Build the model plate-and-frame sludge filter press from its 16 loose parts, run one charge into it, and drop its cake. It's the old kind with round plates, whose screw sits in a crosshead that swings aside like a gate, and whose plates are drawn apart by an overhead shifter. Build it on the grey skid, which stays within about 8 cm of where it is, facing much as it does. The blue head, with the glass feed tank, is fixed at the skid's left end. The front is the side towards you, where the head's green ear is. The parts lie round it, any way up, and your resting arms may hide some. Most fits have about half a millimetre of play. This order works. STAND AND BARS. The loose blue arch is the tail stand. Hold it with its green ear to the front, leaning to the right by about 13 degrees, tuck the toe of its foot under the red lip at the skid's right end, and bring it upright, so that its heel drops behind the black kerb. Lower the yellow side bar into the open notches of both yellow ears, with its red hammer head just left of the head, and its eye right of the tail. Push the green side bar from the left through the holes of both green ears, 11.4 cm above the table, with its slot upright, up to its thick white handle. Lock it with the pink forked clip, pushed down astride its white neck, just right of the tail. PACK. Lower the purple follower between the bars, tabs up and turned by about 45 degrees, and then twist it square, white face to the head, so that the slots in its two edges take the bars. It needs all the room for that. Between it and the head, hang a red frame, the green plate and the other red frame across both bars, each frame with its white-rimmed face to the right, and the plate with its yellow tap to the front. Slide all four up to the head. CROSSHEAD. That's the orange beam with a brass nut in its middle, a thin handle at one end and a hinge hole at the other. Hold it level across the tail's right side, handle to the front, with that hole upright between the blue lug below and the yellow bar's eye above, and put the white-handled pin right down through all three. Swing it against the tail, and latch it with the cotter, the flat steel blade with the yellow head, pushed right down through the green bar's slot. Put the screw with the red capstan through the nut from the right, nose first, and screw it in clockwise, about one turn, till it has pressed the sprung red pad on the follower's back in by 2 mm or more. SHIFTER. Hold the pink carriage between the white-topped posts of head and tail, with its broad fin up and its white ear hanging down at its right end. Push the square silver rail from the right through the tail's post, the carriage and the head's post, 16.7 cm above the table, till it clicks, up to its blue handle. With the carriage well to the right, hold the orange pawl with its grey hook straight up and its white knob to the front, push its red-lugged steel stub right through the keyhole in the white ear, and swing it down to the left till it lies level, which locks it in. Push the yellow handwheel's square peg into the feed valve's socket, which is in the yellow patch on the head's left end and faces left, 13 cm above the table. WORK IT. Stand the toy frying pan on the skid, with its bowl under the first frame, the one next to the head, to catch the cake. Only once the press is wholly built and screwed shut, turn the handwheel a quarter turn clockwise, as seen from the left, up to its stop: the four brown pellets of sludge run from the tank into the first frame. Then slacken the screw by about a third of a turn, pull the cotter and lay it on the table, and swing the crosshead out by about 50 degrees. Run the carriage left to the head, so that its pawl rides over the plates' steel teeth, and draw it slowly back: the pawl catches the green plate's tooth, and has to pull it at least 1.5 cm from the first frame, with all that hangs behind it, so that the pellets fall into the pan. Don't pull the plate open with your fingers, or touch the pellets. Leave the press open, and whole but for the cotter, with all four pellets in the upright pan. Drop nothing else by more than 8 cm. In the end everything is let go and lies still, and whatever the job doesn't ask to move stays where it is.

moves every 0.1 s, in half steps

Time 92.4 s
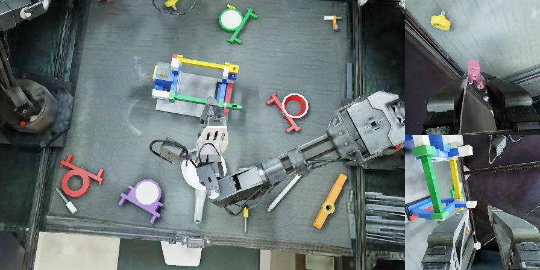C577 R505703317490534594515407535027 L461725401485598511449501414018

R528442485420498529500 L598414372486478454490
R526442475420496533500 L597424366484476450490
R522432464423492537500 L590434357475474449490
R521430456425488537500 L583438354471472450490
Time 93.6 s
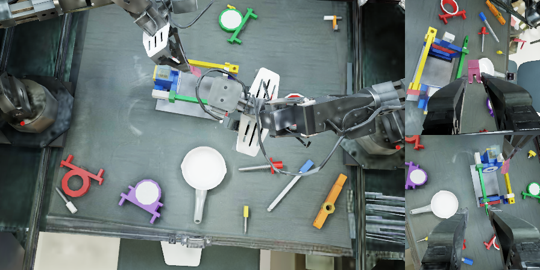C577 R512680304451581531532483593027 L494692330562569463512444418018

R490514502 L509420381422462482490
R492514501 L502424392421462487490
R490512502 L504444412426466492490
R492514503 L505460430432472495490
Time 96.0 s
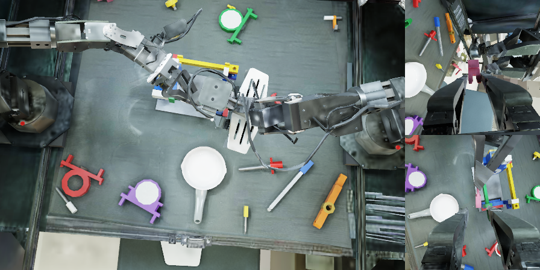C577 R508686306450581530531485594027 L501688309580536452527407475019

R489528508
R491524508
R493522507
R495520507
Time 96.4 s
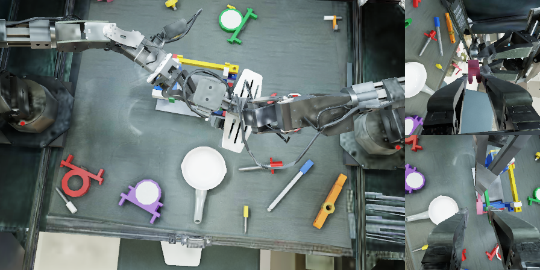C577 R506689307450581530530485594027 L501688309580536452527407475019

R499514504
R499514504
R497518505
R497514505
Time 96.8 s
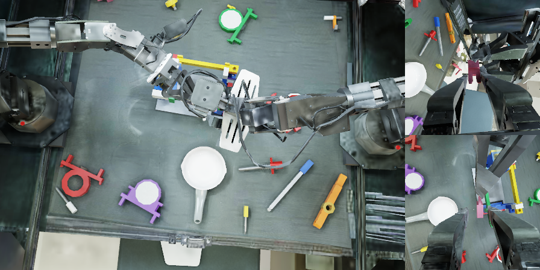C577 R505691308450581530530485594027 L501688309580536452527407475019

R501510504
R502506502
R502506502
R502506502
R502506502
R502506502
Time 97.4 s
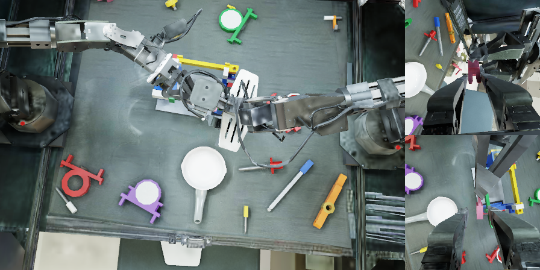C577 R505692308450582530530484594027 L501688309580536452527407475019

hold
hold
hold
R502498500498502500472
R500500500498500500472
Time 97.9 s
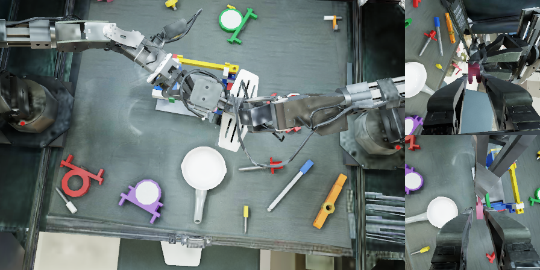C577 R505692308451582530531485594015 L501688309580536452527407475019

R500500500500500500485
R500498498500500500492
R502500498500500500492
R500500500500500500492
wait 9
L500498500500500500514
L500498498502500500511
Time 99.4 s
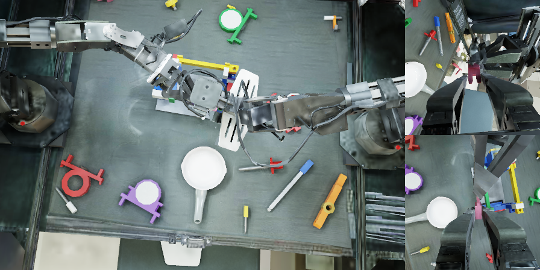C577 R505692308451582530531485594008 L501688309580536452527407475024

L502500500500500500509
hold
L499498496
hold
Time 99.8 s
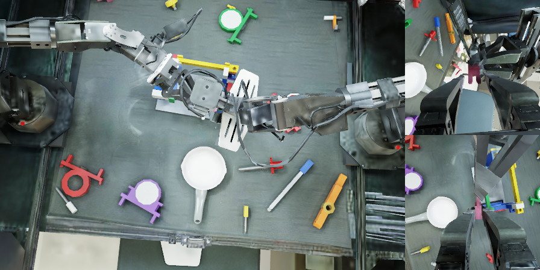C577 R505692308451582530531485594008 L501688309580536452527407475029

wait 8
R503510506509494492492 L484492511
R506518509517488483492 L465482522
R511532516530478471492 L438470541
R513540518536472462492 L416462554496498501500
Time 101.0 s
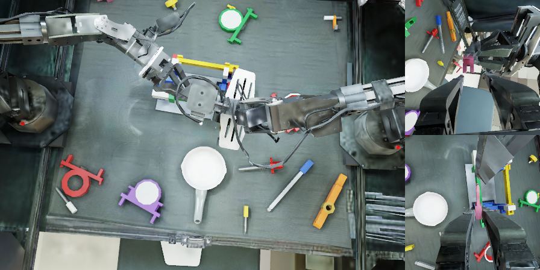C577 R506696311457583536521470593008 L495685313579536451527407475029

R516548522544466450492 L427490536469492511500
R516542524548462445492 L448532517443486526500
R518534523549462443492 L469556499428482532500
R518530523549462441492 L479558495424480533500
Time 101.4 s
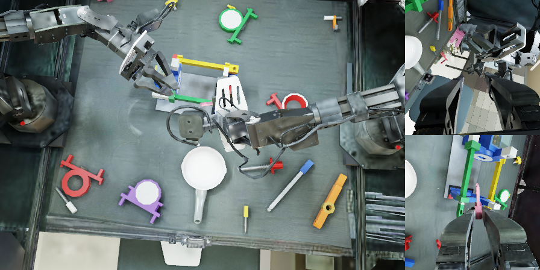C577 R510704316476581553485443581008 L487687316579530446539408507029

R518526523546462438492 L488564500421474535500
R518520523544464436492 L489566506421472535500
R518512523542468434492 L489562508428474532500
R517506519542468432492 L490556514436474529500
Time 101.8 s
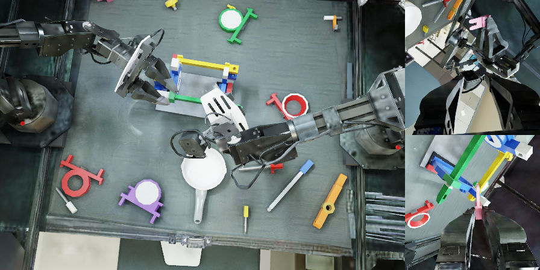C577 R513709321494571570443439556008 L486697316582521447550430550029

R517502515541470430492 L488550514445478525500
R516500512541472430492 L488544514453480522500
R515496508539476429492 L488536512462482518500
R513494504537478427492 L490530512470486515500
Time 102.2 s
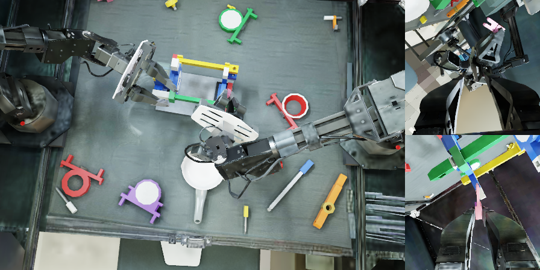C577 R516710324508551586413462531008 L485703318586517451550450571029

R510494500533484432492 L491522508481492509500
R507494495530486438492 L493516505491494506500
R503500491526490449492 L492512503495496505500
R501506492521494456492 L492512501495498505500
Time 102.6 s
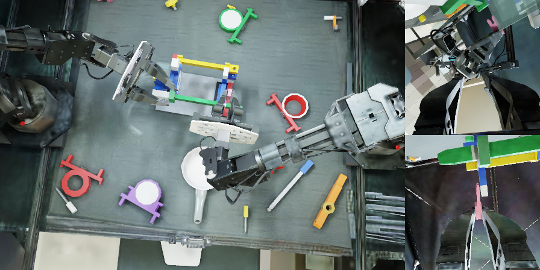C577 R517711325516531594402493519008 L485704319587517453549454574029

R495518495514498473492 L492510499495498505500
R491524495508498487492 L492510501495498505500
R493514495503498495492 L494506501
R497502496 L496504503
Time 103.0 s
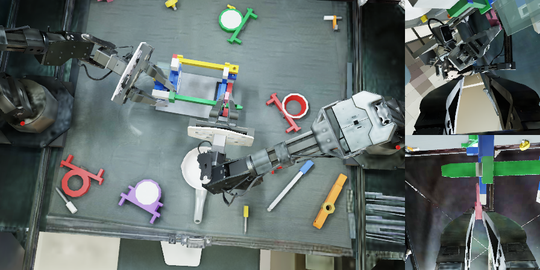C577 R516716325517526595402501518008 L484705319587517453550456575029

R499494496
R499494496
R499494496
R501494496
R501494496
R499496496
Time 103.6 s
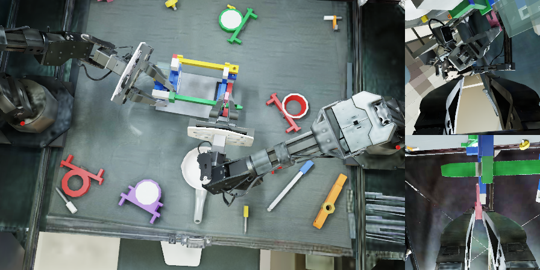C577 R516715324517526595402501518008 L484705319587518453550457575029

R500496498
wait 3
R499500496
R497500494502498500492
R497504496
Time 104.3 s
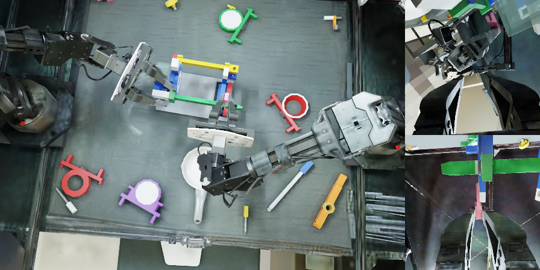C577 R516715324517525595401501517008 L484705319587517453549457575029

R498506498
R498508500
R498510500
R498510502
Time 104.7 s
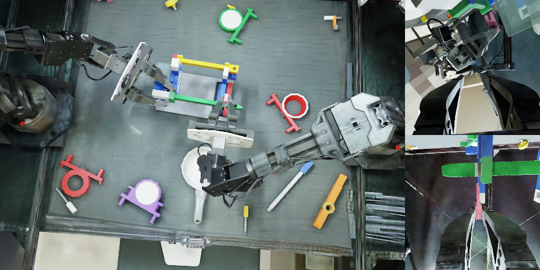C577 R516715323517525596401501517008 L484705319587517453549457575029

R496510503
R496510503
R496510503
R496510503
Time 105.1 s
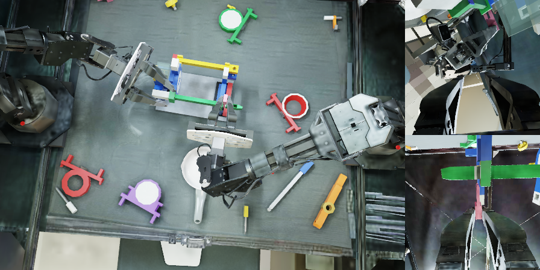C577 R515716323516524596401502517008 L484705319587517453549457575029

R498510502
R498512502
R498512502
R500512502
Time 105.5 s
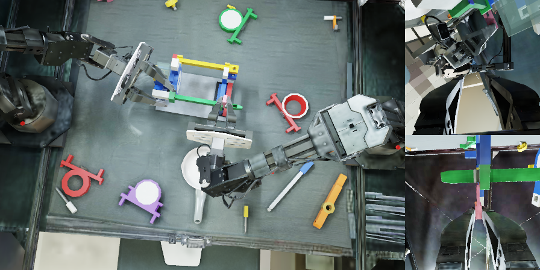C577 R515718323516524596401501516008 L484705319587517453549457575029

R500514502
R500514502
R502516502
R501516504
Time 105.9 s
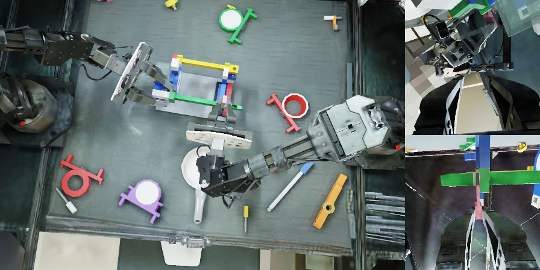C577 R515718323516524596401501517008 L484705319587517453549457575029

R501518504
R503518506
R503518506
R503518506
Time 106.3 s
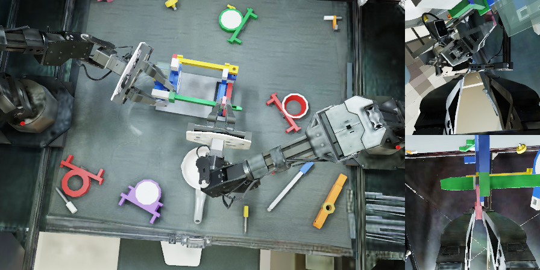C577 R515720323516524596401500517008 L484705319587517453549457575029

R505516505
R505514505
R505512505
R505512505
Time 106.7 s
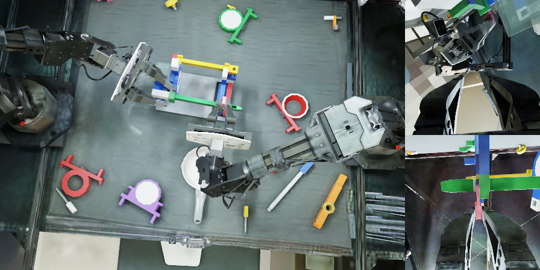C577 R515720323516525596401500517008 L484705319587517453549457575029

R505512505
R503508504
R503502504
R501502504
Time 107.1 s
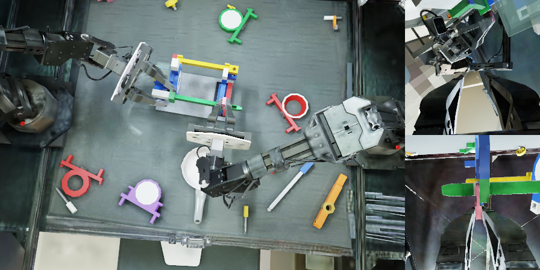C577 R515722324516525596401501516008 L484705319587517453549457575029

hold
hold
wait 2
R500500500500500500519
R500498500500500500519
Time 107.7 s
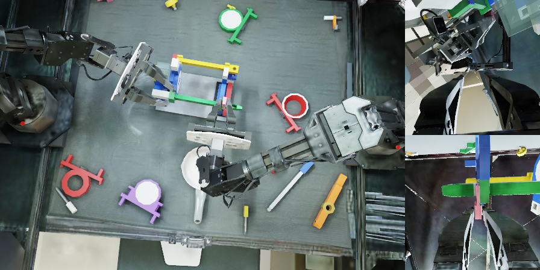C577 R515722324516525595401501517018 L484705319587517453549457575029

R500500500500500500514
hold
hold
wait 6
R496494476 L502476498500502500494
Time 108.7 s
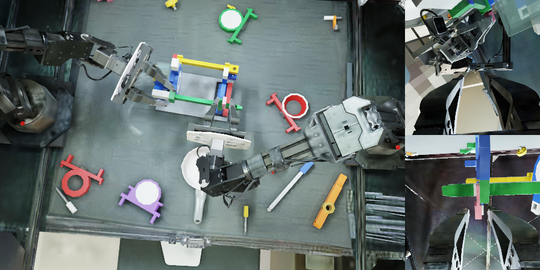C577 R515722324517525595401501517025 L484705319587518453550458576028

R492488453 L504450497500504500494
R498466427490500500500 L507436470519518493500
R505450410478500502500 L508436448536532486500
R549424431448502505500 L503454420551548477500
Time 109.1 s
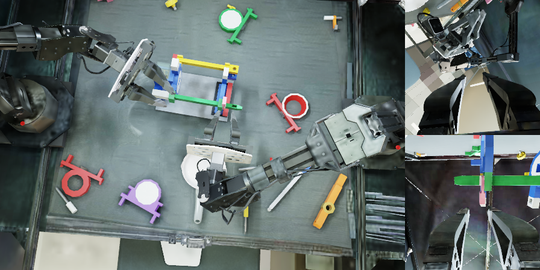C577 R517718313519532593402505518025 L484696313581521445557447564024

R590402459422504509500 L499474407560558472500
R625402473407500515500 L494490404562564470500
R640420475405498516500 L492502404562566468500
R646440466406494518500 L489512411559566466500
